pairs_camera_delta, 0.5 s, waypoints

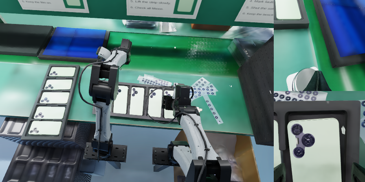R 191 52 838, 1 -14 99, 100 9 0, 79. L -201 -175 933, -77 -5 63, 27 -93 25, 0. Camera 832, 1 -51 -86

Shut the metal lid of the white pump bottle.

R: position x=+0 y=+0 z=+0 grip=-1 | L: position x=+2 y=+3 z=-12 rotation rx=+0.7 ry=+1.4 rz=+0.4
